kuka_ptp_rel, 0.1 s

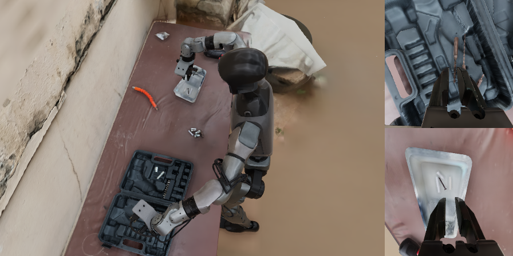R joints -67 -76 67 27 20 5 71, 281 -296 74, 2 17 -99, 98 -22 -1, 14. L joints -41 78 -43 47 -47 15 -54, 280 373 34, 44 -25 -86, -47 -88 1, 12. Camera 73 674 1119, 10 -55 -83, -98 -19 1

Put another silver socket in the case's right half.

R: GRIP(12.8)
L: PTP_REL {A1 0.71, A2 1.87, A3 0.41, A4 -2.13, A5 -0.84, A6 0.72, A7 -0.09}
L: GRIP(11.2)
